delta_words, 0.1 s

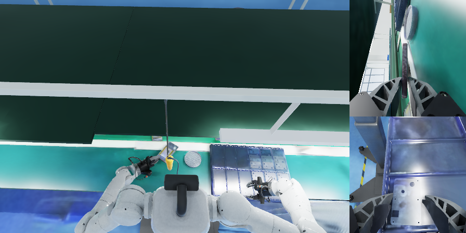R 465 1208 266, -54 83 11, 12 -6 99, 53. L -103 1184 479, 79 24 56, -15 97 -21, 8. Camera 1244, 0 82 57, 100 0 0

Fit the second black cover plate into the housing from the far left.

R down 1 near 1 tipaway 0 close 40 L close 8
